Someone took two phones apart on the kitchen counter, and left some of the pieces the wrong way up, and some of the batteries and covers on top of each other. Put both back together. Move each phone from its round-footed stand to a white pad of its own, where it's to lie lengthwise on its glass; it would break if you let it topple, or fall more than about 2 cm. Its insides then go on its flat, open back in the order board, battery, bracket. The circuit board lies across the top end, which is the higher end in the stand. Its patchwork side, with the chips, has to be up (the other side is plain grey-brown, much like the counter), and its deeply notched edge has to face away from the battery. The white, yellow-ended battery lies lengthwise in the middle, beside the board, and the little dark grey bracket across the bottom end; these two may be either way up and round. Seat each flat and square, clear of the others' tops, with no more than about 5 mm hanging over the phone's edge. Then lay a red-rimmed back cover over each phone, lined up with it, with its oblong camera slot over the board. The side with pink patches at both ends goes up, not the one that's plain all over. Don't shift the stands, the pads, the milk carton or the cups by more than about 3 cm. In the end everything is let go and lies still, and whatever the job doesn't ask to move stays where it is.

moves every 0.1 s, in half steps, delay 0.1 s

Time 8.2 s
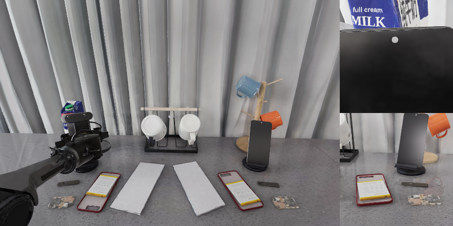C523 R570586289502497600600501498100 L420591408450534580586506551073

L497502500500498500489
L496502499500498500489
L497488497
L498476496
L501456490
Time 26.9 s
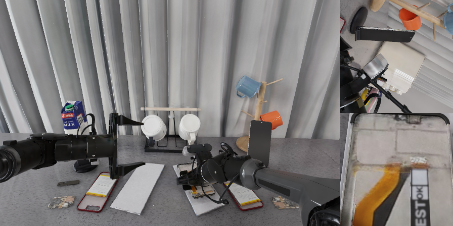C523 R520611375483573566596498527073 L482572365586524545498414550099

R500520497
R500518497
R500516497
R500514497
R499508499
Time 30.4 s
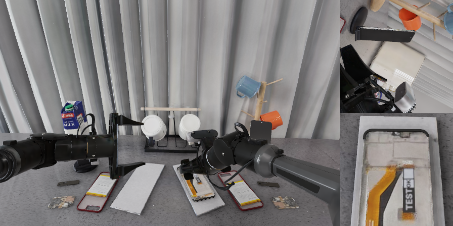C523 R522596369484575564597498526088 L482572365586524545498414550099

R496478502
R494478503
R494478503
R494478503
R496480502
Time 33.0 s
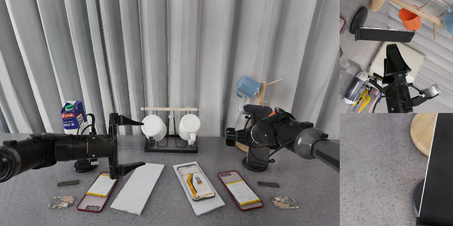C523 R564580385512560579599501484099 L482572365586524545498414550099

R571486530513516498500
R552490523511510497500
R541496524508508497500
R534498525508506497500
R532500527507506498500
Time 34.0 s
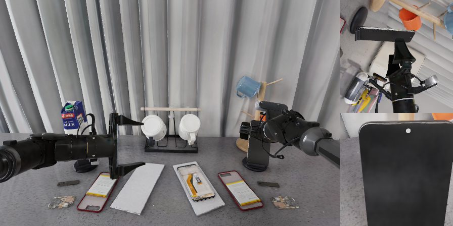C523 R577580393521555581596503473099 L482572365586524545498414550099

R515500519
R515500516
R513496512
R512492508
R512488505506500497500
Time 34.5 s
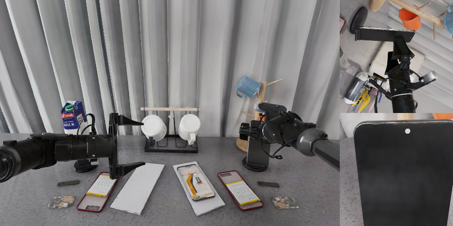C523 R578582395522555581596503472099 L482572365586524545498414550099

R512488505
R512488505506500497500
R509490505
R506494503
R501496501
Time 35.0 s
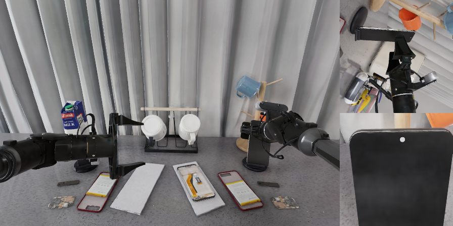C523 R579581396522553582596502472099 L482572365586524545498414550099

hold
hold
hold
R503508511500498500493
R507514522500494500493
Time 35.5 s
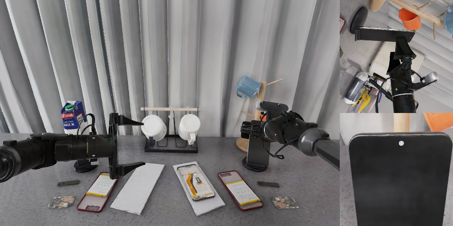C523 R579581396522553582596502472098 L482572365586524545498414550099

R510522534500492500500
R510526536499492499500
R507524534500492500500
R504518528
R501508520
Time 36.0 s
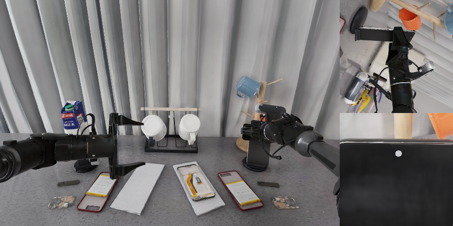C523 R582586402520553582597501476093 L482572365586524545498414550099

R499500513
R497496506
R497492503
R496492502
R496492502
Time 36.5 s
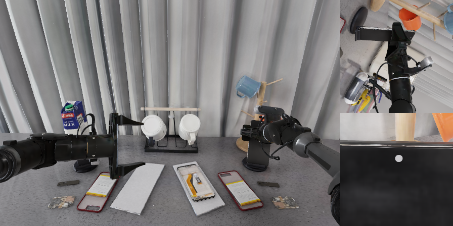C523 R582587404519553583597501477093 L482572365586524545498414550099

R497494500501498501468
R497496500500500500468
R499496499500500500482
R499496499500500500489
R499496499500500500489
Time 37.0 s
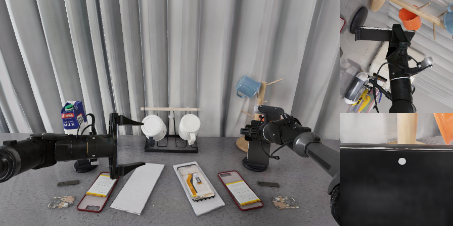C523 R582587404518553583597502477073 L482572365586524545498414550099

R499496499500500500489
R500484497
R498470496
R497452489
R495438485
R493432472
R490428464
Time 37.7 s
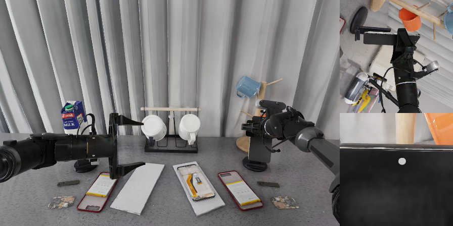C523 R582581403518554582597502477073 L482572365586524545498414550099

R490440464
R487460467
R488486478
R488500489
R490506496
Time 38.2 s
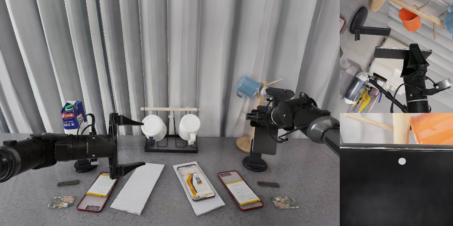C523 R582570397519552583597502477073 L482572365586524545498414550099

R491508498
R493506499
R493506499
R493502499
R494502500
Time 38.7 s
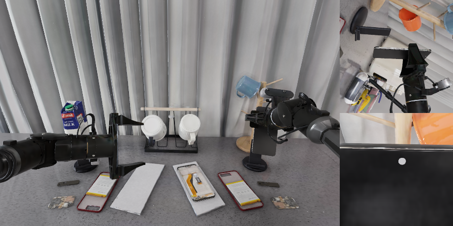C523 R581571397518553583597502477073 L482572365586524545498414550099

hold
hold
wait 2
R483494489500492497490
R462492479497482494490
R439486469495472490490
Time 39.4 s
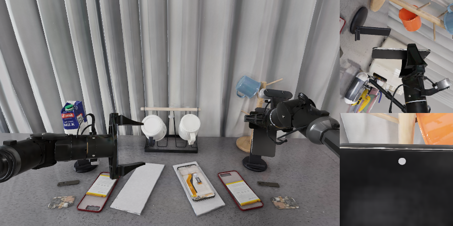C523 R580571396517554582598501479073 L482572365586524545498414550099

R425482464495466487490
R436486469498472490490
R439490466498472490490
R435494462497470489490
R443496467498472490490
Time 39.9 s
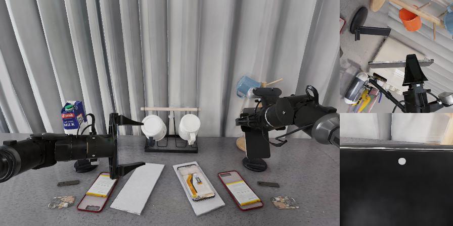C523 R567568387504556583600493500073 L482572365586524545498414550099

R439494463500470492490
R435496459500468492490
R442498463500472492490
R440498462502470491490
R439500455502468491490
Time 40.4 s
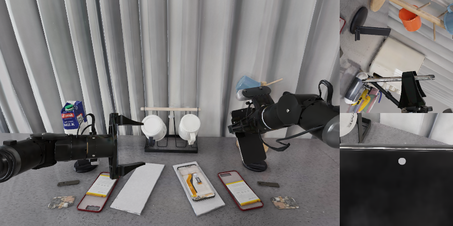C523 R555564377490556582596485522073 L482572365586524545498414550099

R444502460501472493490
R442502457503470494490
R440504453503470494490
R446508458501472496490
R446508456503472494490
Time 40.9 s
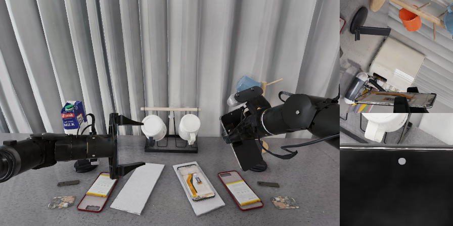C523 R544562365477555580588476542073 L482572365586524545498414550099

R443510450504470496490
R449514456503472497490
R447514454503472497490
R447516449504470496490
R451518455503474497490
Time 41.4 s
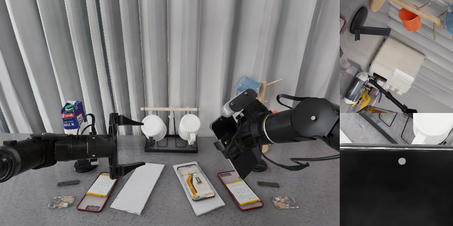C523 R535559352464552577575467557073 L482572365586524545498414550099

R451518453503472497490 L516498479496504499500
R448520447504470498490 L532494462493510496500
R454522452501474499490 L536494457491512498500
R457524455501476499490 L547492440490516496500
R457526455501476501490 L551490427487518496500
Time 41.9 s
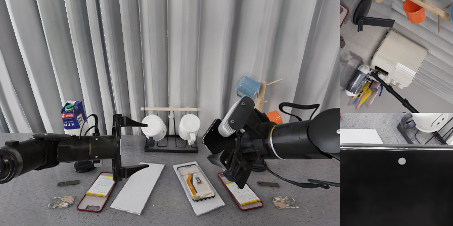C523 R528558338451548573559457568073 L486572361588524541499415553099

R457528452503474500490 L556490418486520498500
R466528472499482501490 L540492439489516498500
R468528470497482503490 L537494439489516498500
R466530466497482503490 L538498432487516499500
R463532455500478500490 L545498419484520499500
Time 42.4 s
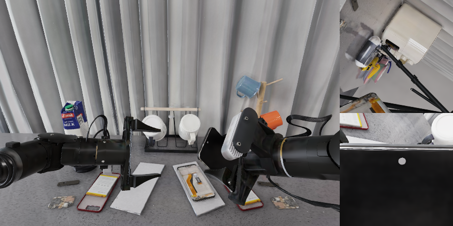C523 R523558327443544569546448572073 L495570349592525529503419559099

R468532470496482502490 L535498435487516499500
R469534469496482502490 L534498433486516498500
R469536463497480503490 L534500428484516499500
R464538453499476501490 L537502415482518499500
R468534470494482503490 L528502434486514501500
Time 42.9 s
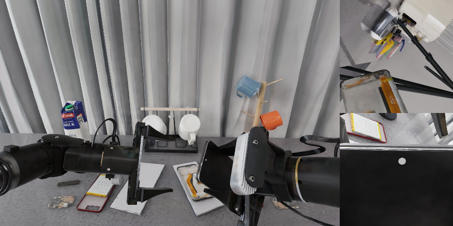C523 R521559315435539565534439571073 L503568335595526516510424564099

R471534473494484503490 L528504434486516501500
R472536471493484505490 L528506431485516502500
R472538469494482503490 L529508427482516502500
R472536480492486503490 L524510441485512502500
R474534490486488503490 L525512455487510502500
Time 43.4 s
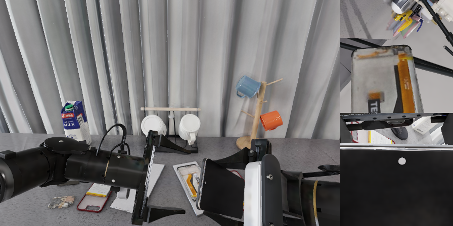C523 R518560306429535561524430568073 L509567321596527503518430569099

R476534497485492505490 L527514465489508500500
R477536498482492505490 L526514469490506502500
R477536501482492505490 L523514475490504502500
R478534504480494507490 L520514481492502500500
R478534504479494505490 L514514488493500502500
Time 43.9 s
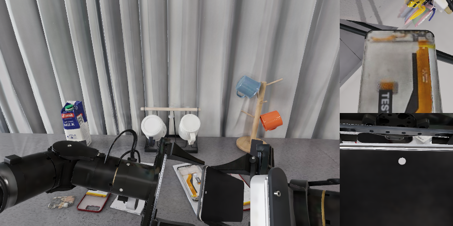C523 R518560303427533560521427565073 L514568314596528496523433570099

R478534507478494507490 L514514494494498500500
R479534508478496507490 L515514498494498500500
R479536508478496507490 L520514499494496500500
R478536509478496507490 L518514501494496500500
R478534509478496507490 L514514505494496500500
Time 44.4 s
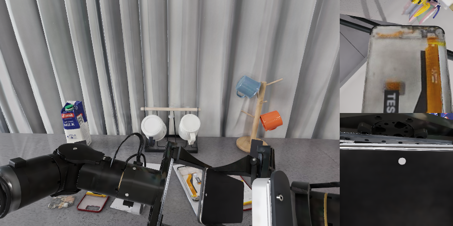C523 R518560302426532559521427565073 L517568312596528494524433570099

R481532509480496504490 L510514507494496500500
R486526506485496502490 L506514508494496500500
R490516502490496502490 L506514508494496500500
R496508499 L506514508494496500500
L506514508493496502500
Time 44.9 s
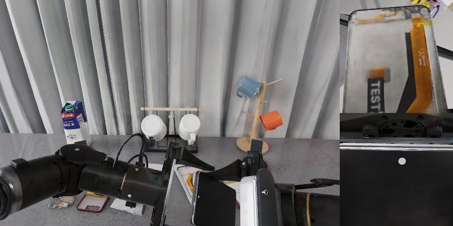C523 R515563303425535555522434572073 L518568312596528495523433570099

L505512507494498500500
L503510503
L500506500
hold
hold
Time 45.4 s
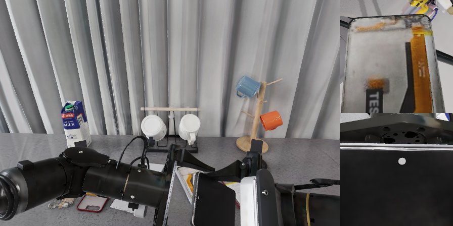C523 R516564303424536555521434572073 L518570313596528495522435572099

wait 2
L511502497
L520504496
L522506496500500503500
L520504499
L518498501
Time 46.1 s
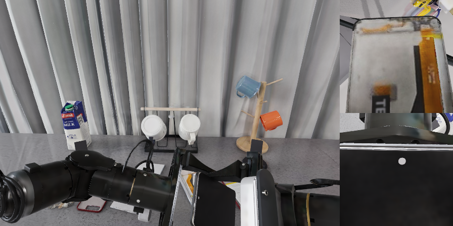C523 R516564303424536555521434572073 L521572312596528494523436573099

L518496501
L518496501
L513496501
L511494502
L510492501
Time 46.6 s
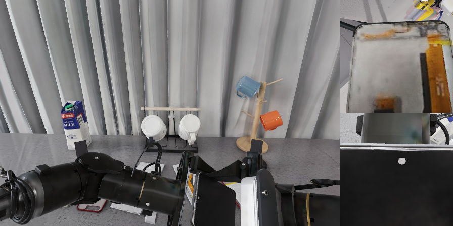C523 R516564303424536555521434572073 L524573311595530494524436573099

L507490501
L504490501
L503488503
L503488503
L501488501
L501490501
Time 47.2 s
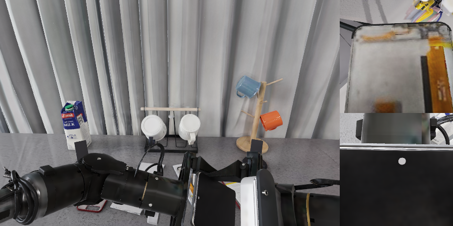C523 R516564303424536555521434572073 L525573311595529495524436573099

L501492501
L501494501
L500496500
hold
hold
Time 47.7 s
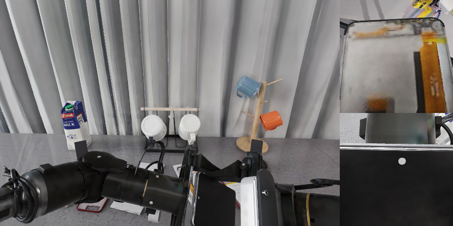C523 R516564303424536555521434572073 L525572312596529495523435572099

hold
L500500500500500500462
L500500500500500500462
L500500500500500500476
L499500499500500500482
L500500500500500500482
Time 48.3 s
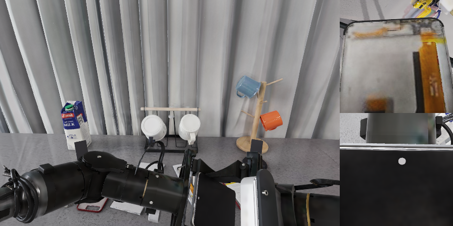C523 R516564303424536555521434572073 L525572312596529495523435573080

L500500500500500500482
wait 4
L500500500500500500514
L500500500500500500511
L500500500500500500508
hold
hold
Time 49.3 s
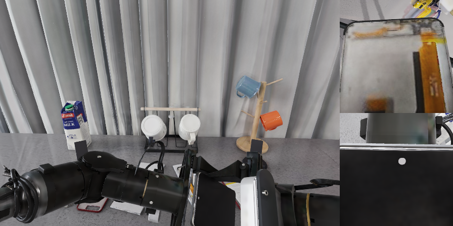C523 R516564303424536555521434572073 L525572312596529495523435573090

hold
L503504503
L506508505
L506508505
L507508507
L507506507
L506504505
L504502504
L503500503501500499471
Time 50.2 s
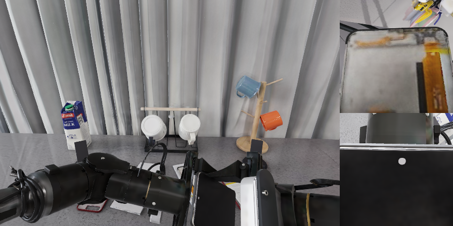C523 R516564303424536555521434572073 L526574312595529495524436573090

L504500501501500499471
L503500503501502499484
L503500500501502499488
L503500500501502499488
L501500499501502499488
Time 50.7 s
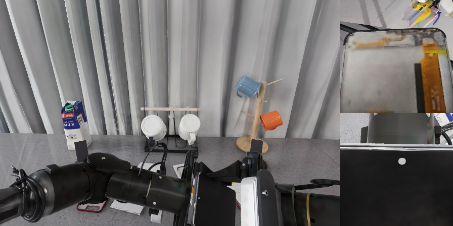C523 R516564303424536555521434572073 L526574313596529495523436573073

hold
hold
hold
hold
R499498499500500500514
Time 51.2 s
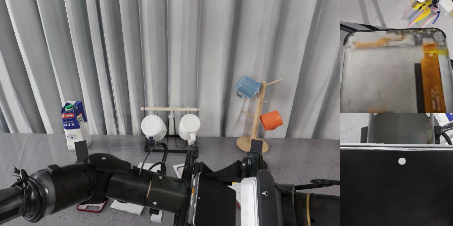C523 R516564304425536555521434572073 L527574313596529495523435573073

R499498499500500500514
R499498499500500500509
L499496499
L499496499
L499496499
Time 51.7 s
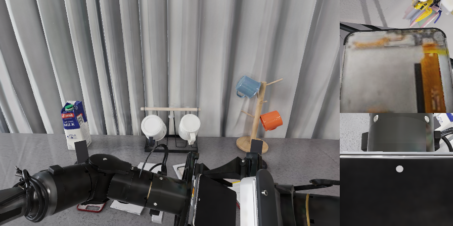C523 R515564303424536555522435573085 L527575313596529494524435572073

R515494495 L490496502501500501490
R531488487501502499500 L483494506503500503490
R551488492499510499514 L475498515510502509490
R559492500494514497514 L469500525519502515490
R563506526486524501495 L465508538528504520490
R561518543479530502490 L463514550534506525490
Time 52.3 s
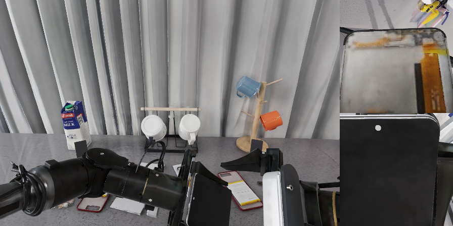C523 R523561304429537560526435571096 L524575314594534494529432567073

R555532556472534504495 L460522561535506530490
R551542563466536507500 L458530567535504532490
R552546567465538509500 L455534573535500535490
R557544568466540507500 L454534574537500534490
R561542567469542507500 L454532577538500532490
